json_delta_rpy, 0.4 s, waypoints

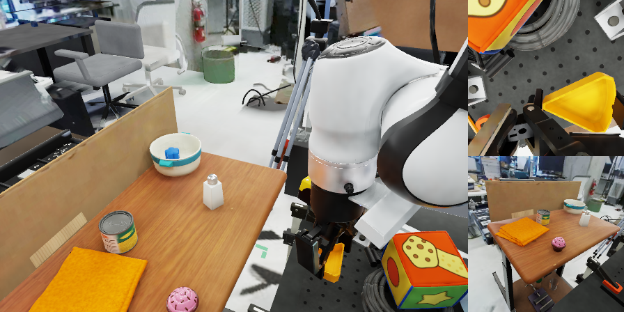R 263 27 65, -9 -2 -100, 41 91 -5, 70. Camera 254 422 507, 36 -76 -55, -90 -43 0

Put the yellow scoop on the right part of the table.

{"arm": {"position": {"x": 29.7, "y": -30.5, "z": 17.3}, "rotation": {"roll": 0.4, "pitch": -3.7, "yaw": -0.1}, "grip": 0.34}}
